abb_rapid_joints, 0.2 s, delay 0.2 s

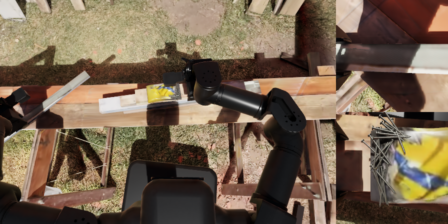R joints -85 -30 92 -97 -5 61 80, 498 -103 114, 0 0 -100, 99 11 0, 66. L joints -68 78 -82 -63 7 25 -76, 388 673 49, 0 1 -100, -76 -65 0, 40. Camera 158 13 1015, 26 -1 -97, -2 -100 0
T_ROB_R: MoveAbsJ [-85.1,-29.6,92.0,-97.0,-5.2,61.3,80.3], vmax, fine, tool0;
T_ROB_R: g_MoveTo 65.8;
T_ROB_L: MoveAbsJ [-68.0,77.6,-82.0,-62.6,6.8,25.0,-76.0], vmax, fine, tool0;
T_ROB_L: g_MoveTo 40.4;

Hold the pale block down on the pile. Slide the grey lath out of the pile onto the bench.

T_ROB_R: g_MoveTo 24.9;
T_ROB_L: MoveAbsJ [-67.2,76.1,-82.1,-57.5,7.7,23.7,-75.1], vmax, fine, tool0;
T_ROB_L: g_MoveTo 0.0;
